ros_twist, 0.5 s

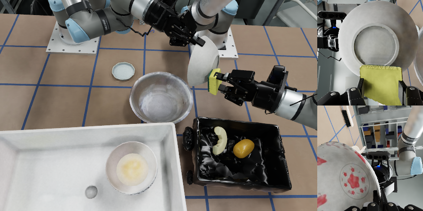R 413 169 379, 49 84 -22, 15 16 97, 6. L 500 226 314, -48 -86 -18, 3 19 -98, 47. Camera 870 18 798, -50 6 -86, 1 100 6

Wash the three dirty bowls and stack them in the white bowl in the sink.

right_twist: {linear: {x: -0.011, y: 0.005, z: -0.001}, angular: {x: -0.04, y: -0.08, z: 0.29}}
right_gripper: {position: 0.000}
left_twist: {linear: {x: 0.013, y: -0.037, z: -0.008}, angular: {x: 0.01, y: 0.03, z: -0.11}}
left_gripper: {position: 0.007}
